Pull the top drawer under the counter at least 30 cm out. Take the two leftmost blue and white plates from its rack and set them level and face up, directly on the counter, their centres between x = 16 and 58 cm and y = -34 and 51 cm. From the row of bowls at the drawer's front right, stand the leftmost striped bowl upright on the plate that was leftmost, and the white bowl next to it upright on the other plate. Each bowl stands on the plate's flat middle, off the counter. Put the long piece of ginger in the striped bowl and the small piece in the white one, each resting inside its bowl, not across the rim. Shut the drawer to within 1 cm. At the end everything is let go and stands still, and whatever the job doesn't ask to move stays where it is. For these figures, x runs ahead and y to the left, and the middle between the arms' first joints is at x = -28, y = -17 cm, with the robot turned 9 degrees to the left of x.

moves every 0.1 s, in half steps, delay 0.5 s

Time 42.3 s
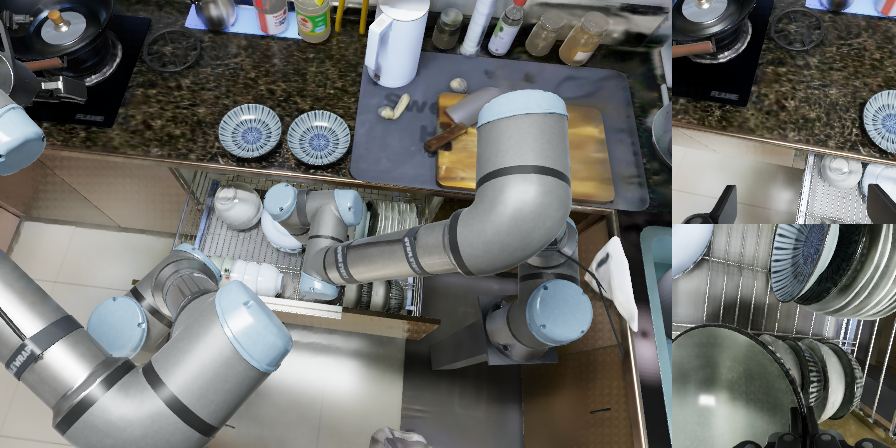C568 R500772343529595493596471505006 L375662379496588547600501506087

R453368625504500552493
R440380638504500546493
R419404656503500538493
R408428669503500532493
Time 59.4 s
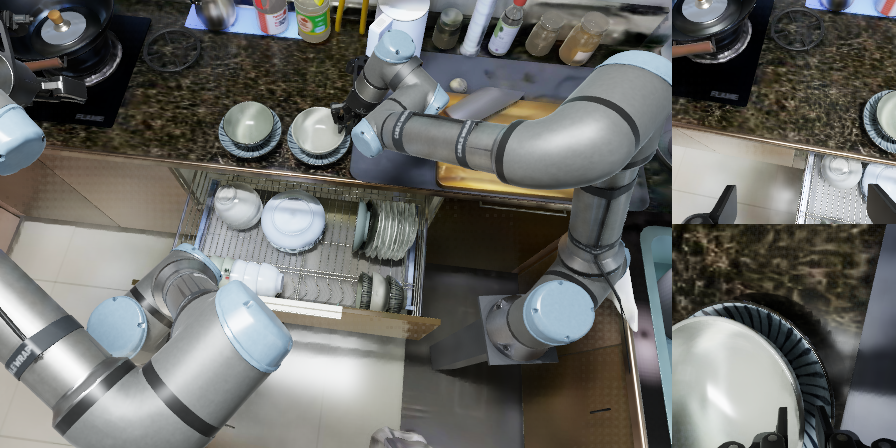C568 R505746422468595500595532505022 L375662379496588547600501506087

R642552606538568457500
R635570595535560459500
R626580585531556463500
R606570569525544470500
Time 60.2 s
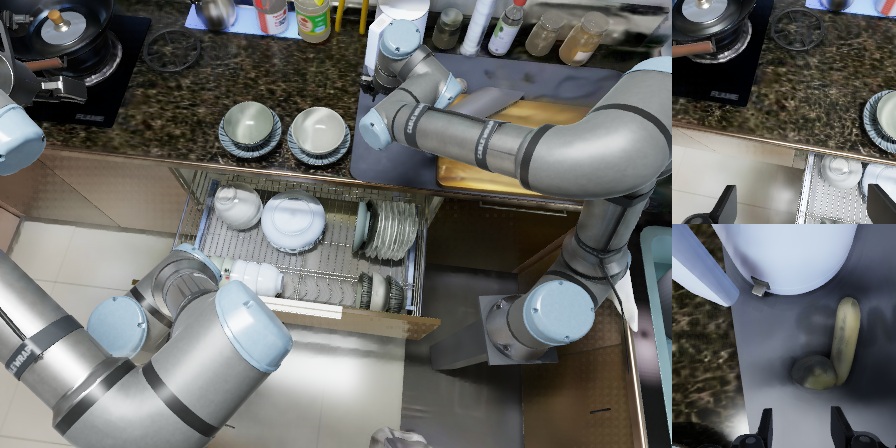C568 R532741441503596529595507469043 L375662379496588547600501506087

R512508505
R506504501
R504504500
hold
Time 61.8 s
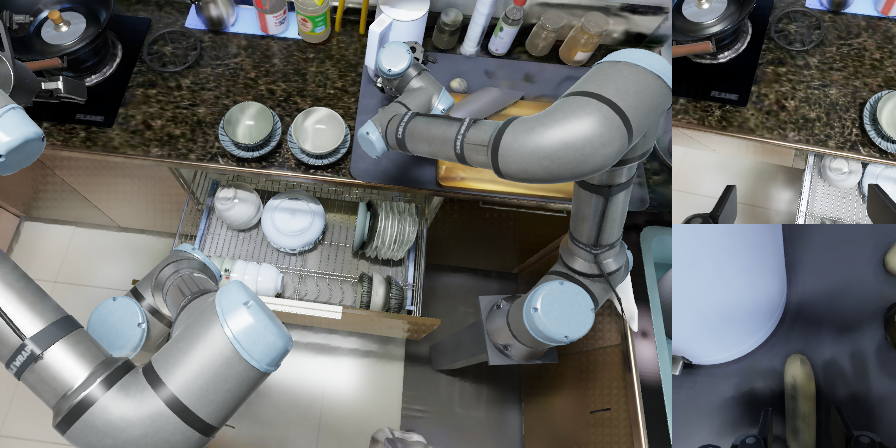C568 R545755452520591537588500453043 L375662379496588547600501506087

R500504500500500500460
hold
R500500500500500500466
R500500500500500500475
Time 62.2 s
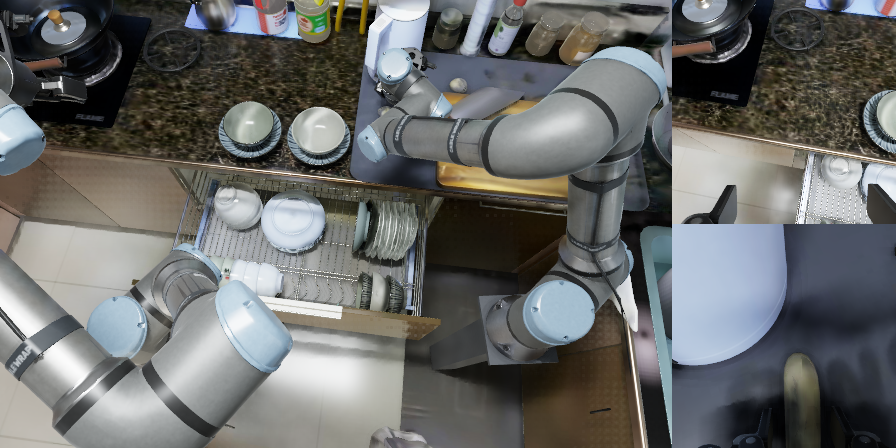C568 R546760452520591537588500453043 L375662379496588547600501506087

R500500500500500500475
R500480500500500500475
R500460500
R499428494
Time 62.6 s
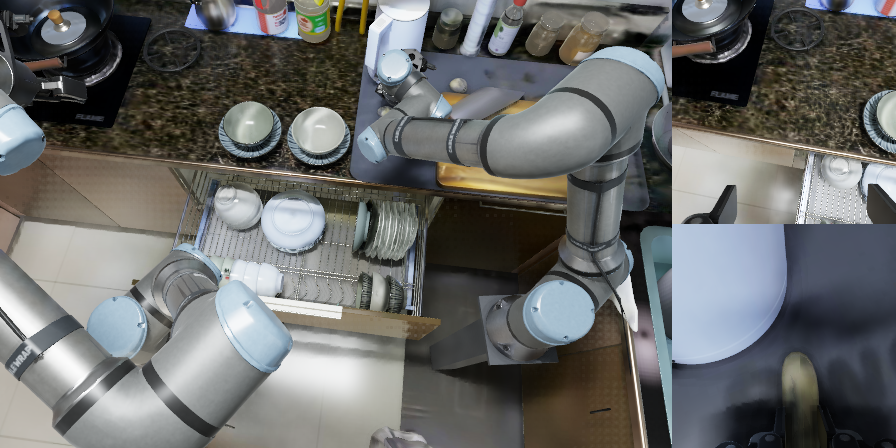C568 R546760452520591537588500453025 L375662379496588547600501506087

R497398490
R495384470
R492376453
R492392449
R494410448
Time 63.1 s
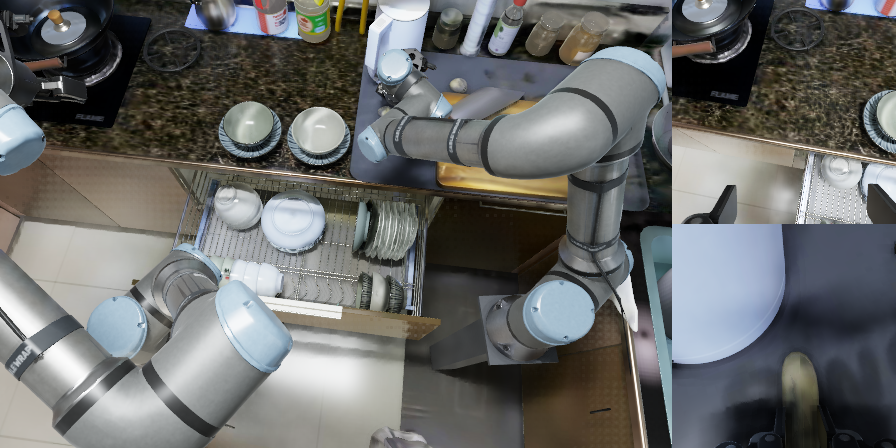C568 R546758452520591537588499453025 L375662379496588547600501506087

R497438462
R498462474
R499478486
R499488492
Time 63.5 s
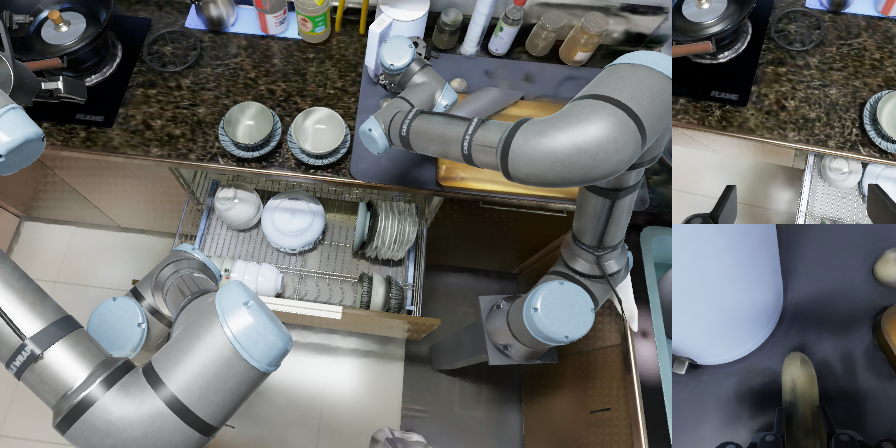C568 R545746449520591537588500453025 L375662379496588547600501506087

R500492496
R500494498
R500496498
hold
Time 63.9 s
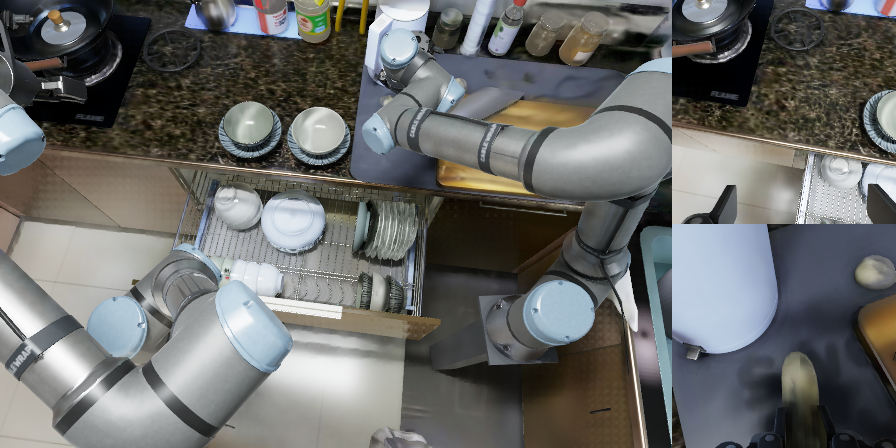C568 R545738444520591537588500453025 L375662379496588547600501506087

hold
hold
hold
R482494498
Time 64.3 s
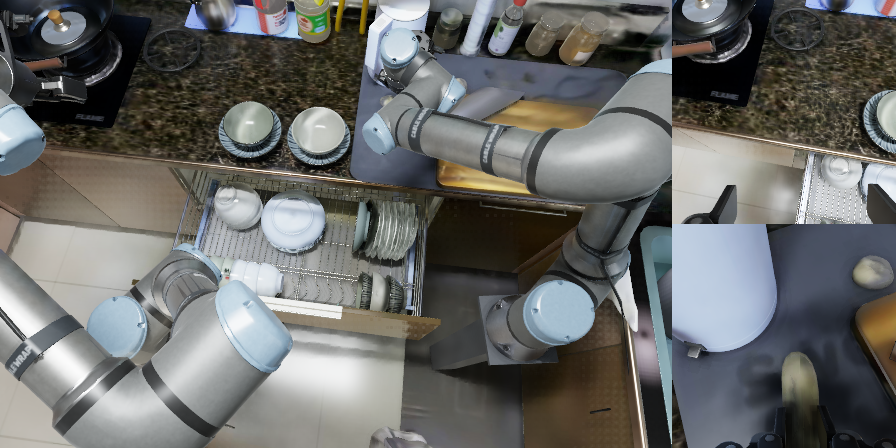C568 R545737444520591537588500453025 L375662379496588547600501506087

R463488495
R427478488
R396470485502500498490
R359470476504500496490
R331470470505500494490
R310476464507500491490
R296482461509500489490
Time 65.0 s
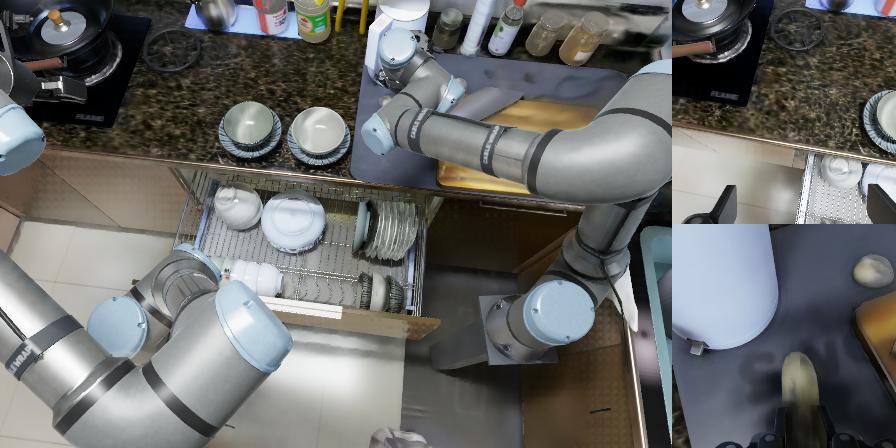C568 R542736443520591537588500453025 L375662379496588547600501506087

R290488458509500487490
R285492456511500485490
R283494454511500485490
R283496454511500485490
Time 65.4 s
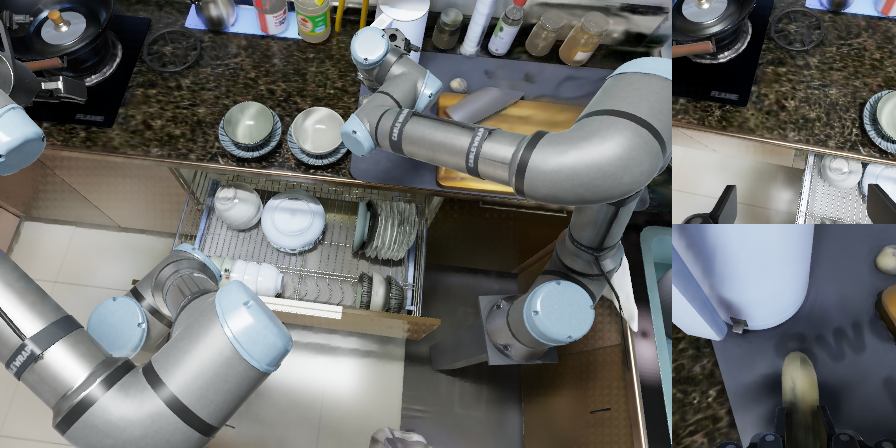C568 R525732440522590539588499453025 L375662379496588547600501506087

R287500454511500485490
R289504456511500485490
R298512457511500487490
R304520459509498487490
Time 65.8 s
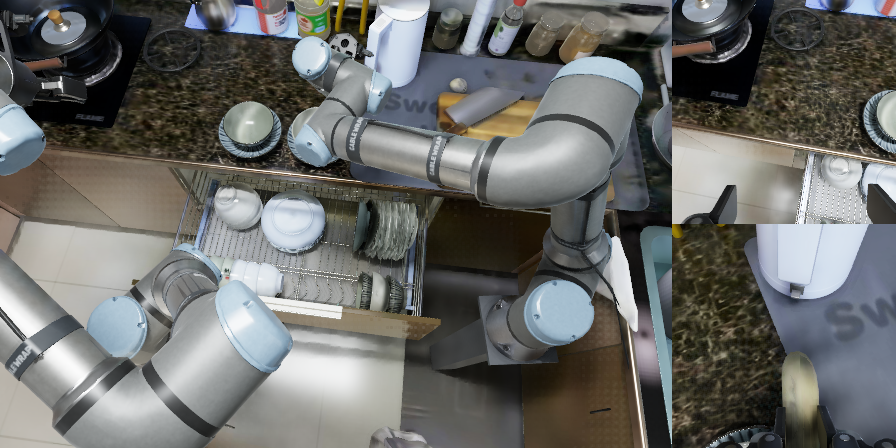C568 R500731435527587542588496453025 L375662379496588547600501506087

R320528461509498489490
R336532466507500489490
R367532471505500492490
R396530477503500494490
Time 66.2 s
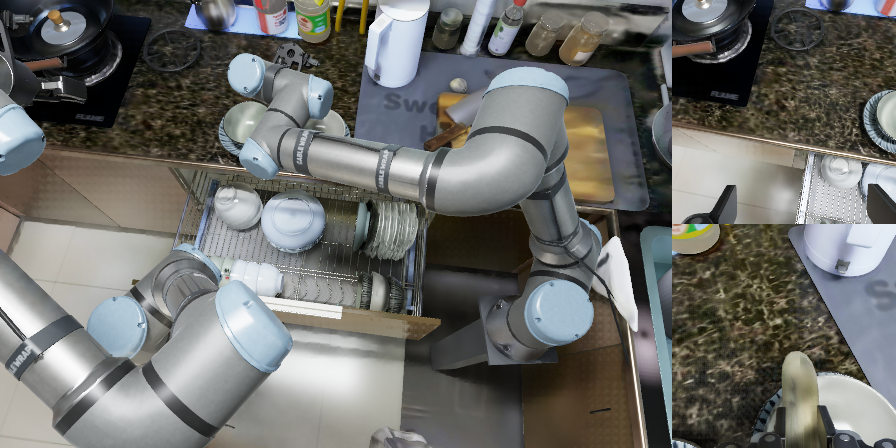C568 R475730430532583546588492453025 L375662379496588547600501506087

R430522484
R457516492
R478510496
R488508499
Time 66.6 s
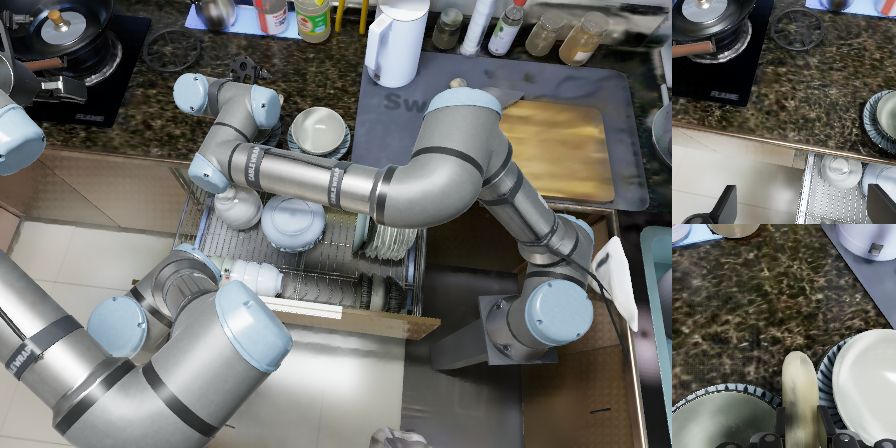C568 R456733426535580548588490453025 L375662379496588547600501506087

R494506501
R496504500
hold
hold
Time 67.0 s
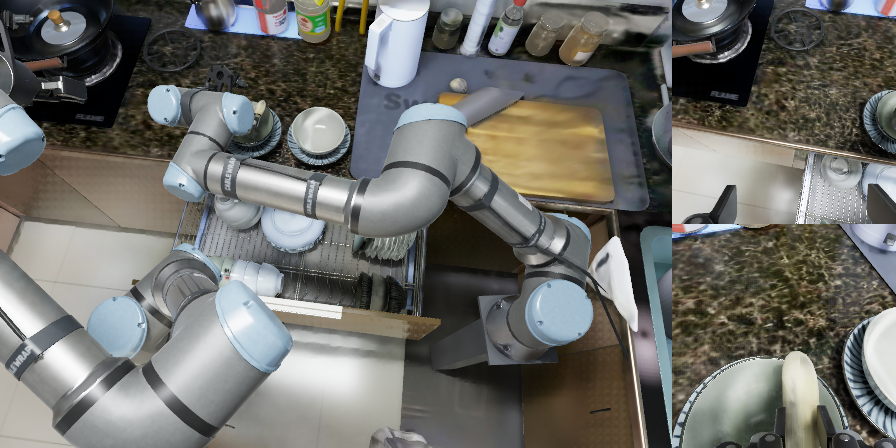C568 R446735424537579549587489453025 L375662379496588547600501506087

hold
hold
hold
R505518508
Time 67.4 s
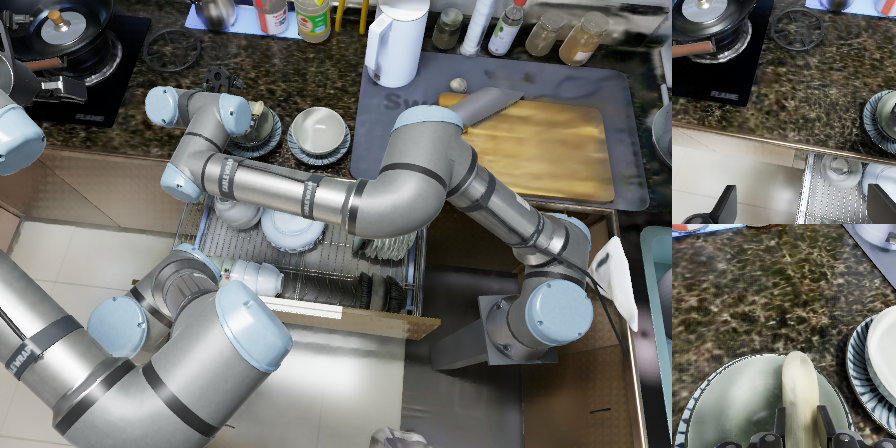C568 R445736424537579549587489453025 L375662379496588547600501506087

R511532515
R514544517
R515554517
R511552513
R509550507
R506536505500500500514
R504526504500500500511
R504516502500500500511
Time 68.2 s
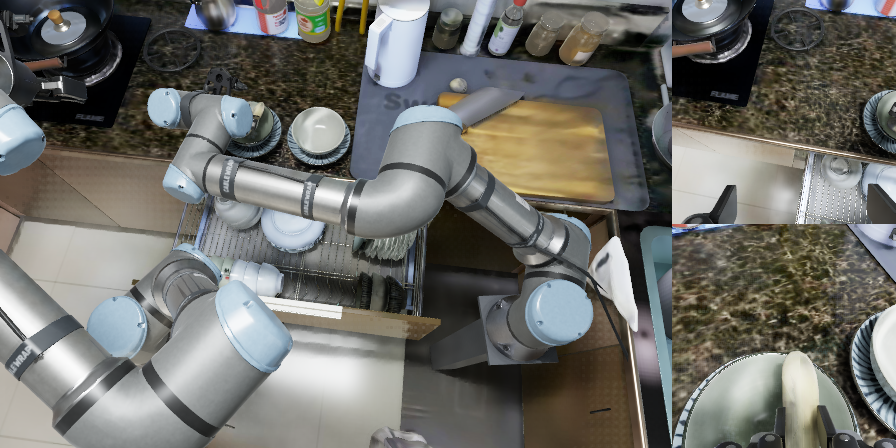C568 R445740425537579549587489453025 L375662379496588547600501506087

R502508502500500500511
R502504502500500500510
R502504502
hold
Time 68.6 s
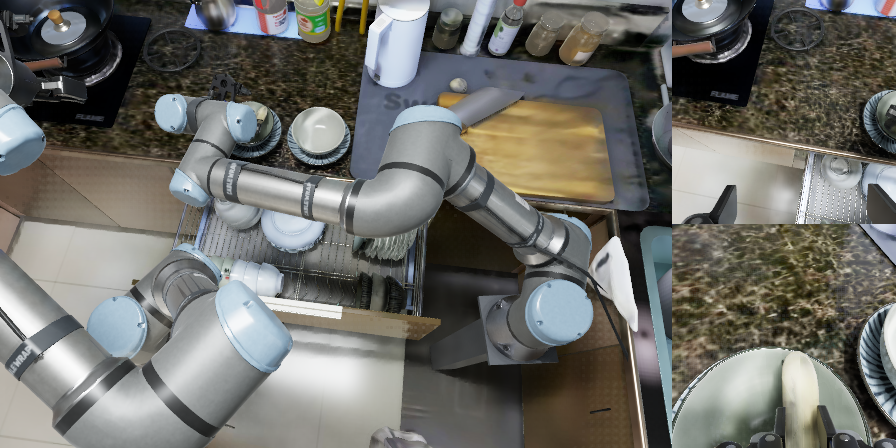C568 R446745426537579550587489453025 L375662379496588547600501506087

hold
hold
hold
hold
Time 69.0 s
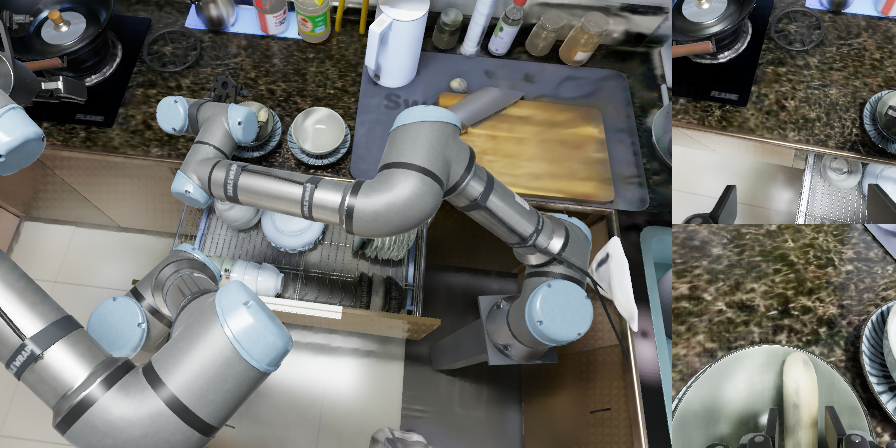C568 R446746426536579550587489453035 L375662379496588547600501506087

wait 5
R493482489
R486466479
R508438471496496500500
R529414465494492503500
R580410469488488505536
R624416471484482505536
R662436472480480506536
R690456472480478506536
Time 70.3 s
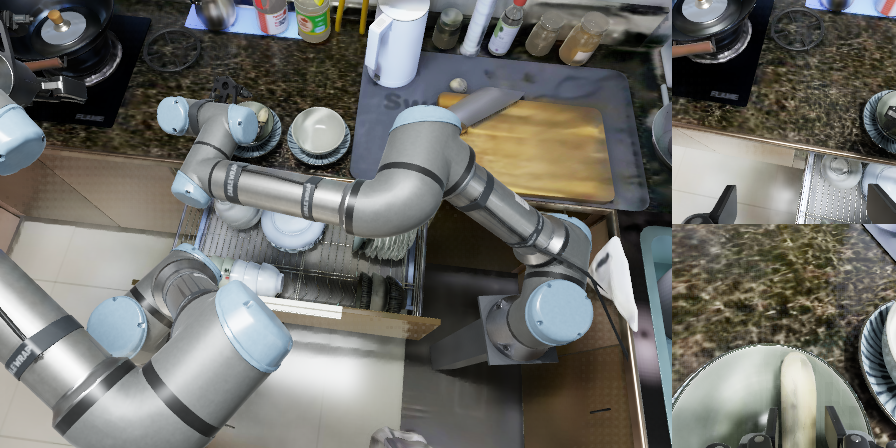C568 R446745425537579549587489453035 L375662379496588547600501506087

R706476466478476506526
R716490463478476506512
R720498463476474506500
R722502463476474506500
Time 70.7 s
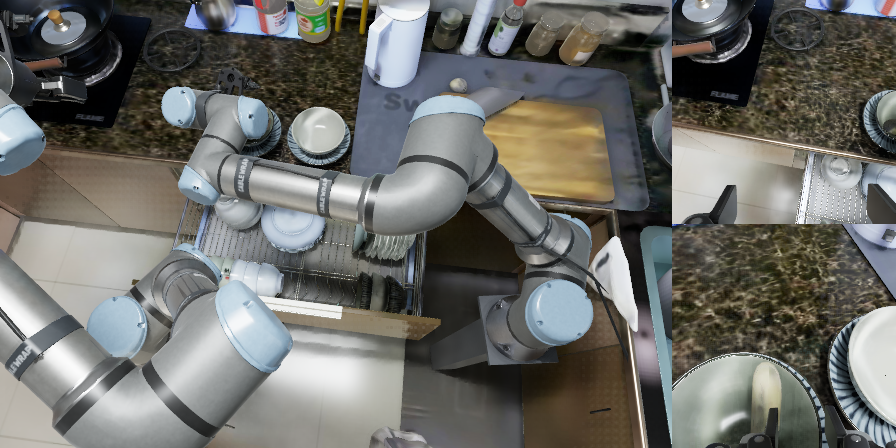C568 R456734421533582547590488458045 L375662379496588547600501506087

R722504467477474508500
R722506471477474508500
R723508483477474508500
R722508493477472508500
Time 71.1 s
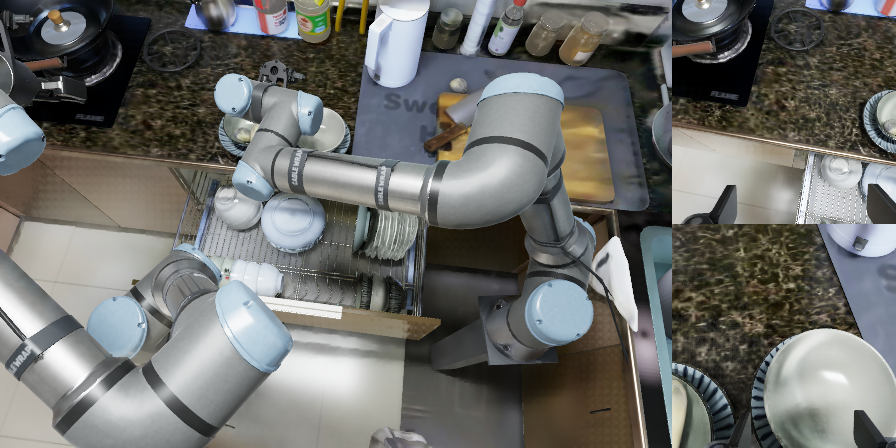C568 R480731418527586543594487468072 L375662379496588547600501506087

R722508509475472508500
R719508523475470508500
R713508546473470508500
R706508566473470508500
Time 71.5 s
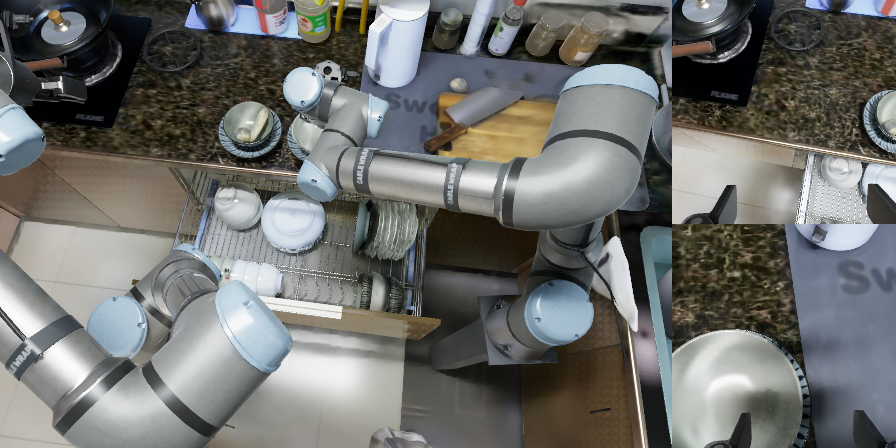C568 R507732414520591536597487480072 L375662379496588547600501506087

R693508594475470508500
R683508615475470508500
R663510639477472508500
R646512656477472508500
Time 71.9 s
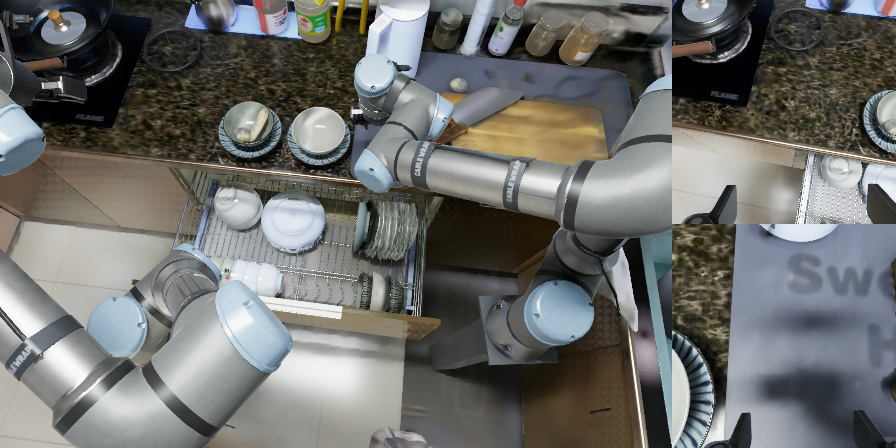C568 R534733416513595528599488493072 L375662379496588547600501506087

R634524661476474506500
R626536662478476506500
R621550650480478506500
R619562640480480506500
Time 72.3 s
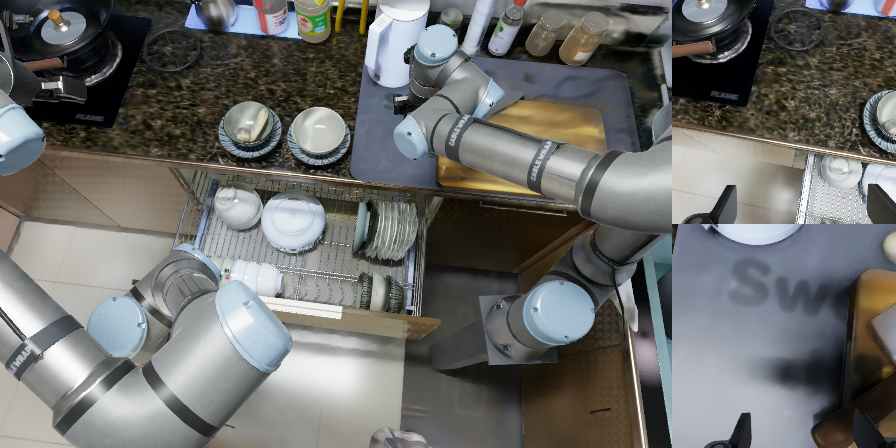C568 R557734428507598518599491507072 L375662379496588547600501506087

R611570623482482506500
R604574609484484505500
R586566587488486505500
R570558568490490503500
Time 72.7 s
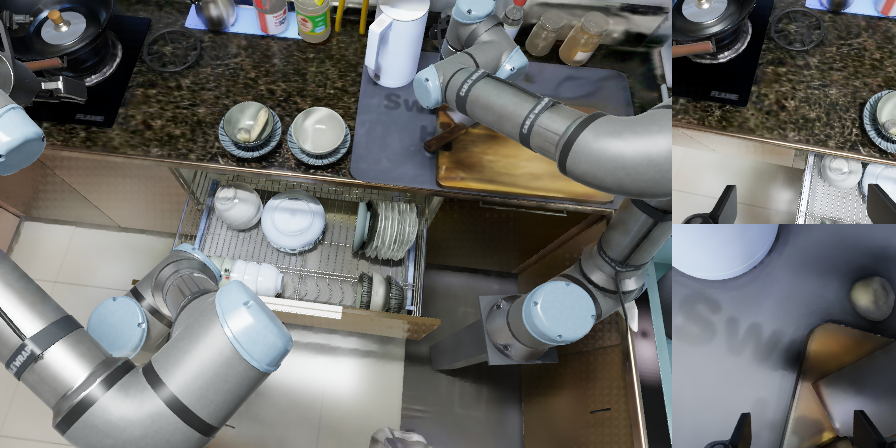C568 R573737447504599509598495518072 L375662379496588547600501506087

R546540544494492503500
R528526528
R515514515
R507506507
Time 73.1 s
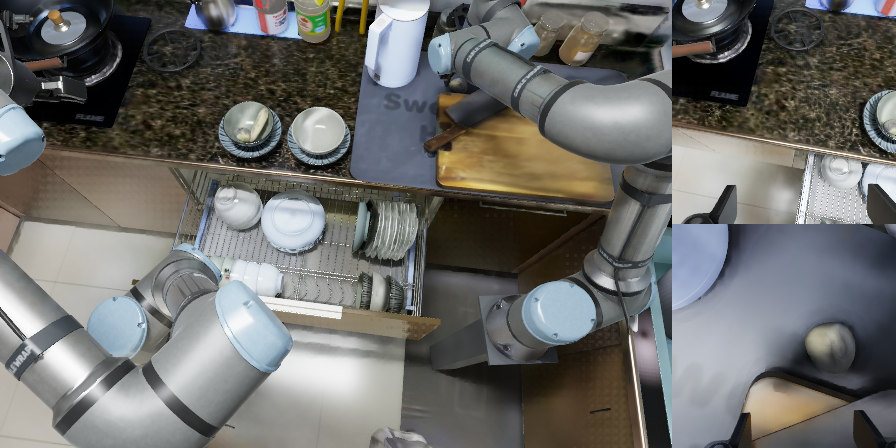C568 R586746461501600503597498525072 L375662379496588547600501506087

R502502504
hold
hold
hold
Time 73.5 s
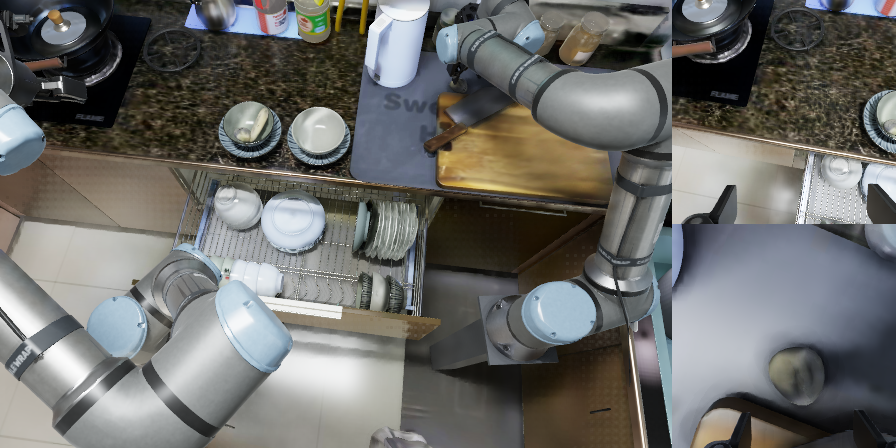C568 R591750466500600500596500528072 L375662379496588547600501506087

hold
hold
R495510508
R491520517
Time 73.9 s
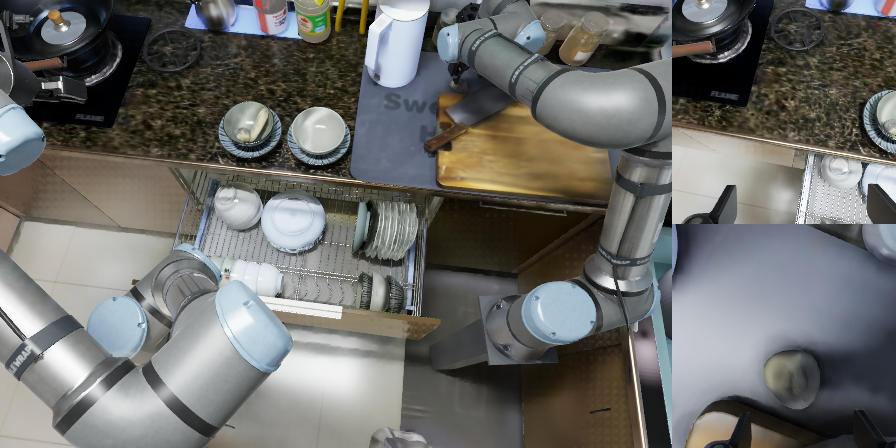C568 R592751467500600500596500529072 L375662379496588547600501506087

R488532523
R484542529
R486546525
R488548519
R491544513
R495540506
R496530504
R498520500
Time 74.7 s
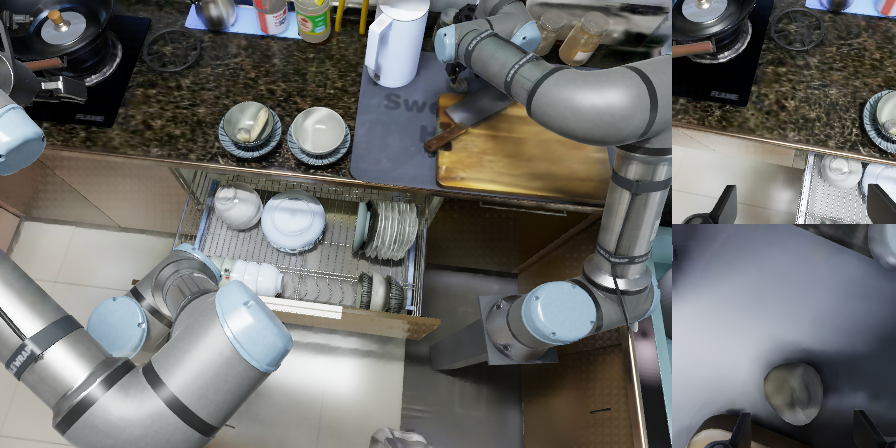C568 R591755470500600500596500529072 L375662379496588547600501506087

R498514498500500500460
R500508498500500500460
R500506498500500500460
R500504498
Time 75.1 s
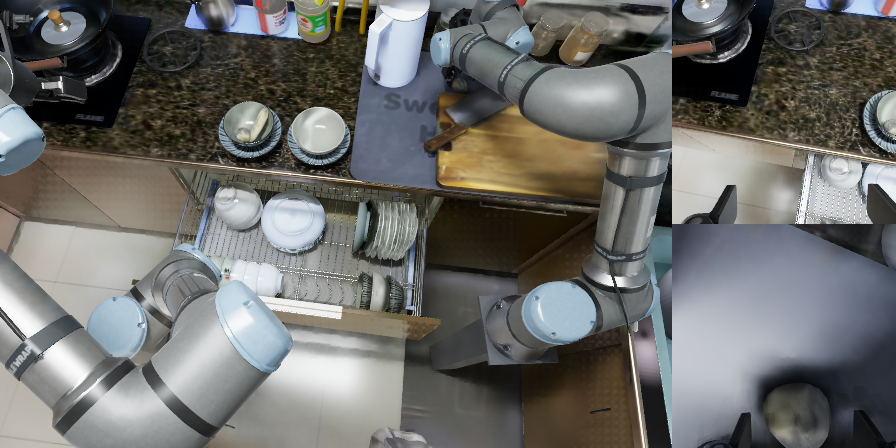C568 R590760471500600500596500529072 L375662379496588547600501506087

R500504498500500500460
R500504498500500500460
R500504498500500500460
R500504498500500500460
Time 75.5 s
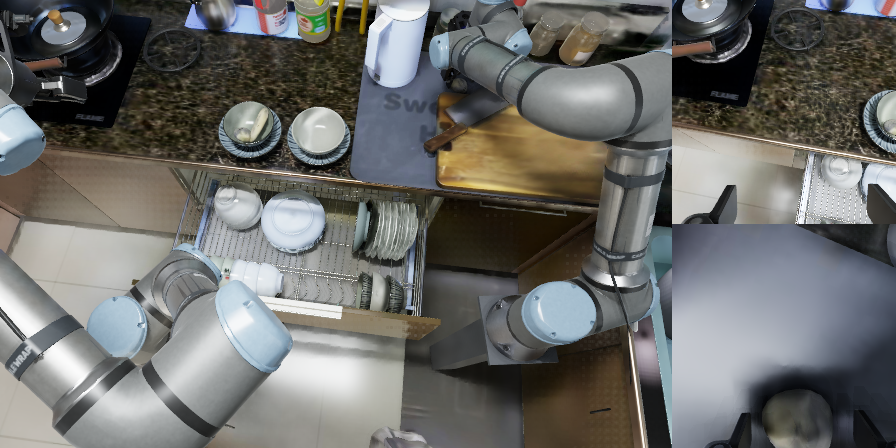C568 R590761471500600500596500529067 L375662379496588547600501506087

hold
hold
R500502498
R500502498
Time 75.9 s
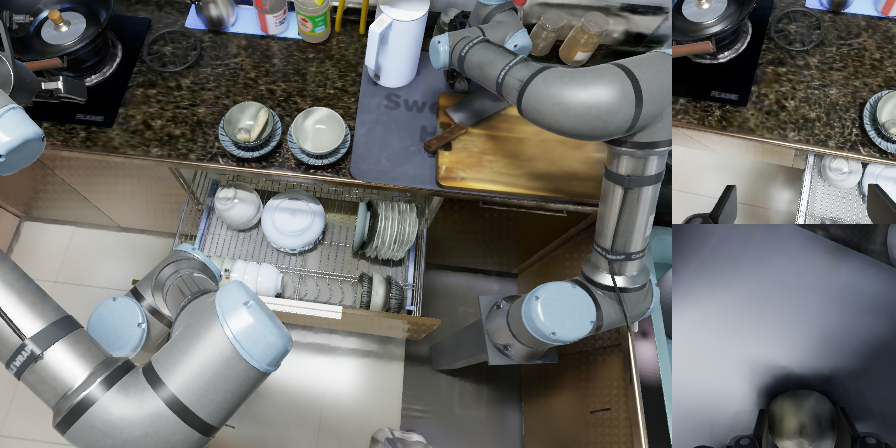C568 R590761471500600500596500529049 L375662379496588547600501506087

R500502498
R500502498
R500502498
R500484496
R500464496
R499432490
R497400488
R495384468
R492378451
R491392447
R493412446
R495440460
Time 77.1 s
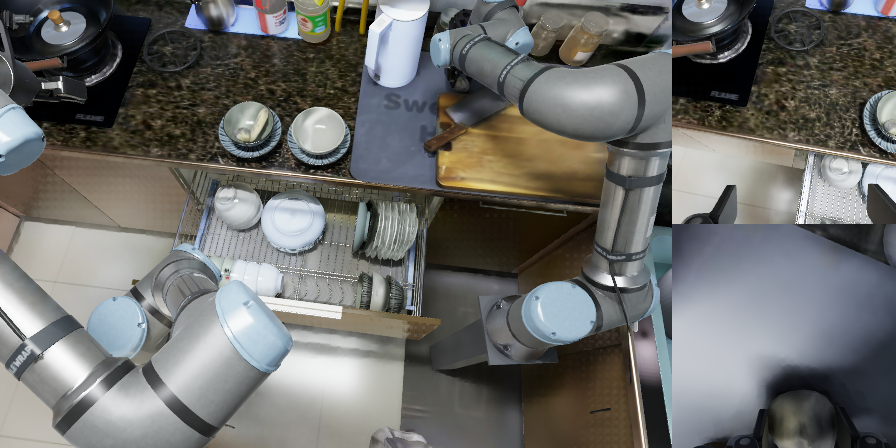C568 R590756471500600500596500529049 L375662379496588547600501506087

R496462474
R497478484
R499490492
R499494494
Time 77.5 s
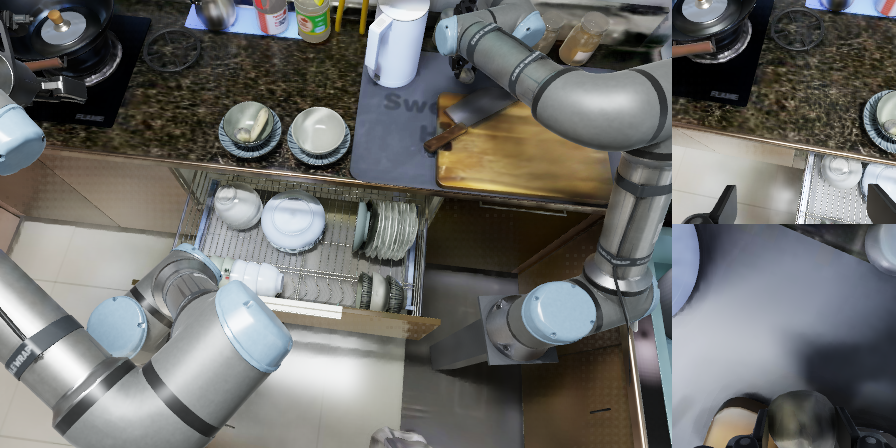C568 R589743466500600500596500529049 L375662379496588547600501506087

R500496496
hold
hold
R485490485
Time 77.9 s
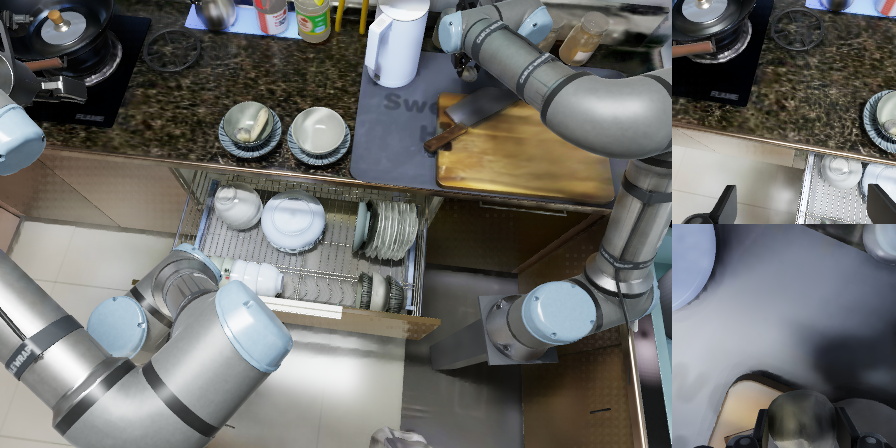C568 R589738463500600500596500529049 L375662379496588547600501506087

R470484473
R443472443500502500490
R421464419500504500490
R400462384500510500490
R385464357500514500490
R376474338500520500490
R369482327500526500490
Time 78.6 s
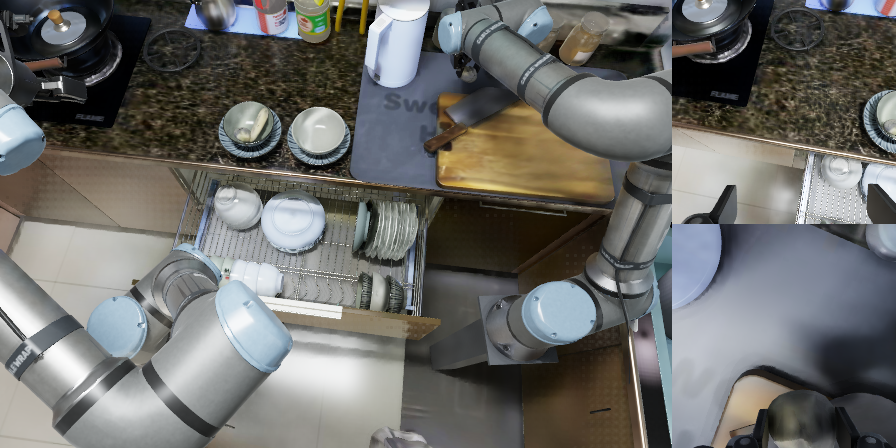C568 R586737461500600500596500529049 L375662379496588547600501506087

R357488328500530500490
R349492332500532500490
R330494350500534500490
R318496367500536500490
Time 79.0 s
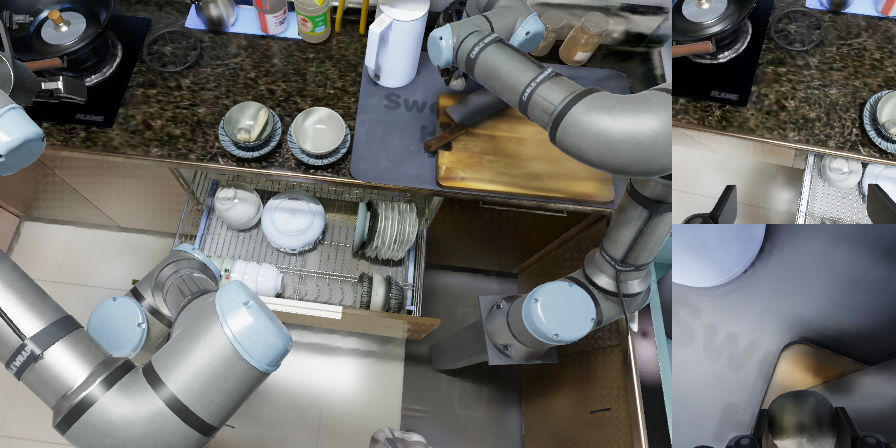C568 R574732446500600500597500525049 L375662379496588547600501506087

R301496403500536500490
R288498434500536500490
R281500475500536500490
R278502507500534500490
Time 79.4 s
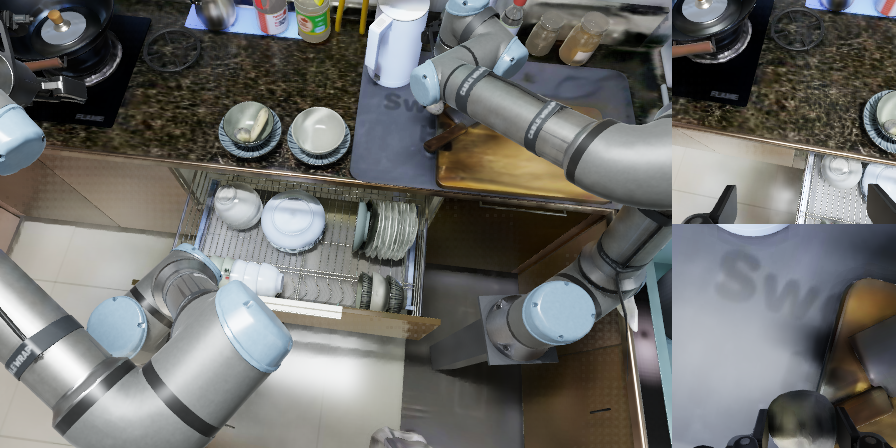C568 R556731426500600500599500512049 L375662379496588547600501506087

R281512523500532500490
R288522528500528500490
R305534521500524500490
R320544513500522500490
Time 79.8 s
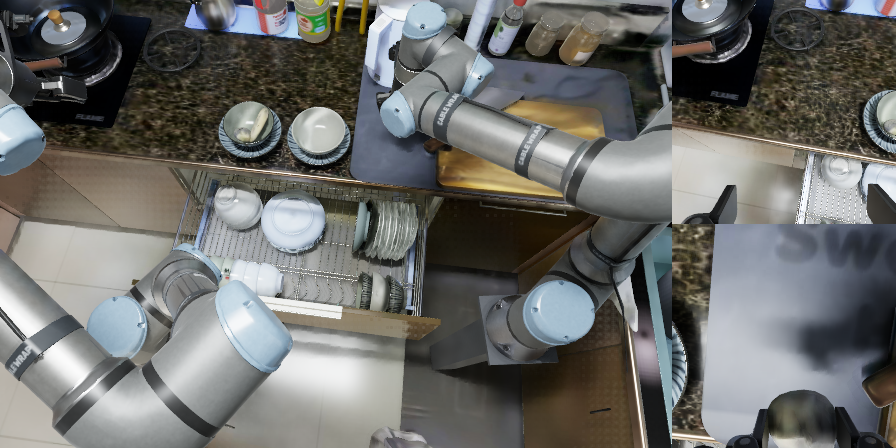C568 R536730416500600500600500499049 L375662379496588547600501506087

R354542507500516500490
R384540502500512500490
R422528499500508500490
R452518498
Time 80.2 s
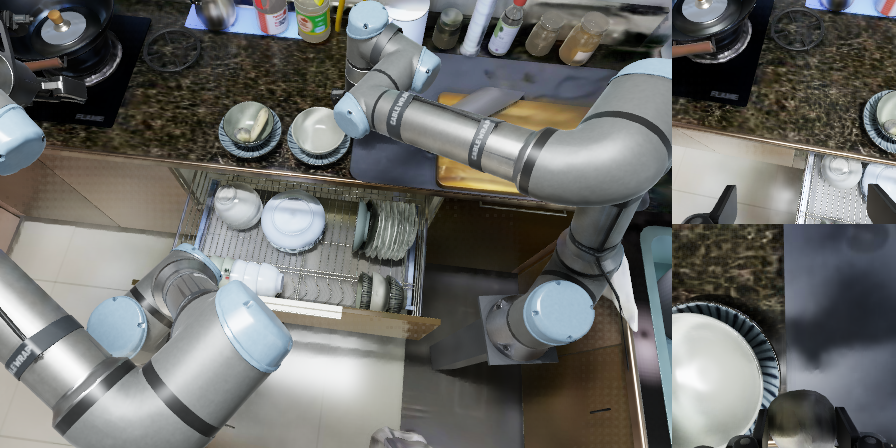C568 R510731417500600500599500486049 L375662379496588547600501506087

R474512498
R486506499
R492504501
R496502502
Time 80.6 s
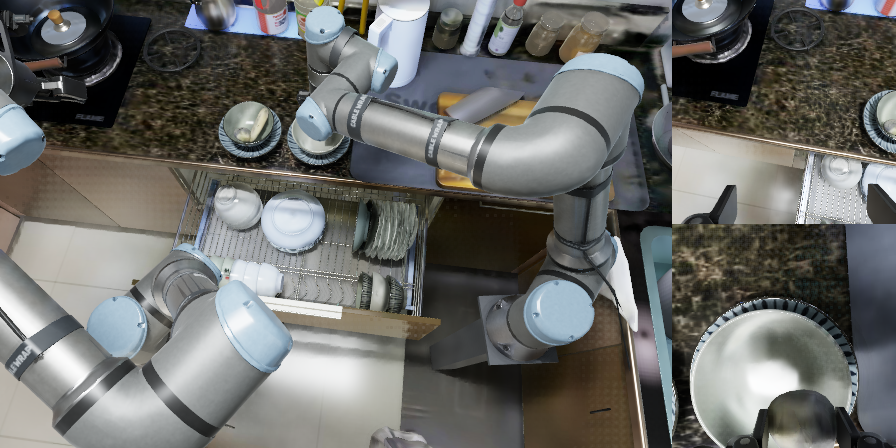C568 R490736419500600500598500478049 L375662379496588547600501506087

hold
hold
hold
R501522506
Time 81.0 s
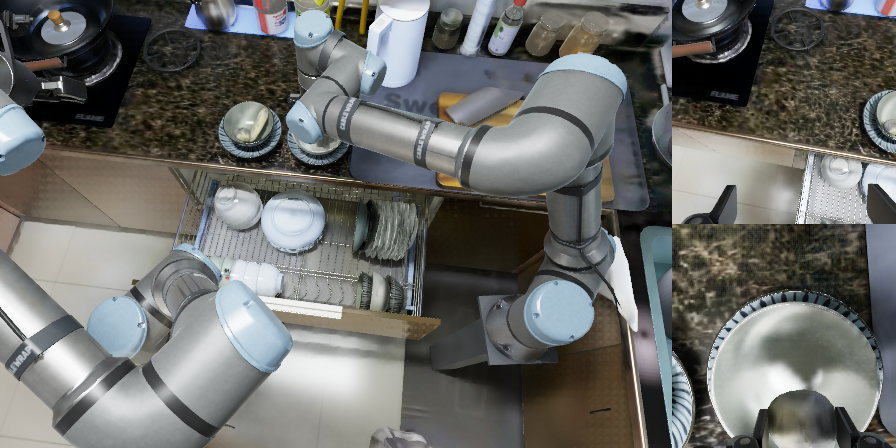C568 R487738418500600500597500477049 L375662379496588547600501506087

R501542510
R501566516
R504586520
R506588518
R505584516
R505572510
R503562506
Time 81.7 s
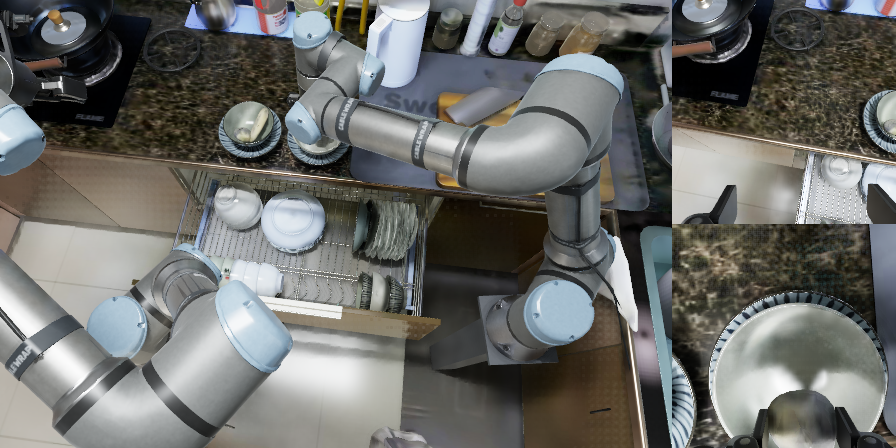C568 R486740419500600500597500477049 L375662379496588547600501506087

R502544502500500500514
R502530502500500500511
R502518500500500500511
R502510500500500500511
